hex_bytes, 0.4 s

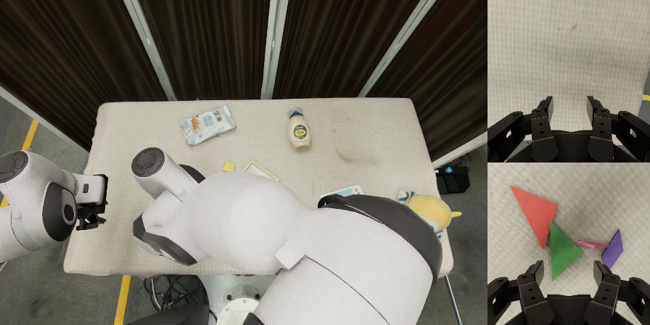R -197 814 214, 0 100 -1, -73 -1 -68, 61. L -415 756 183, 0 100 0, 10 0 -99, 42. Camera 866, -1 92 40, 100 1 0

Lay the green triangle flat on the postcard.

81A7E38F180080080047A80080080080080080081F
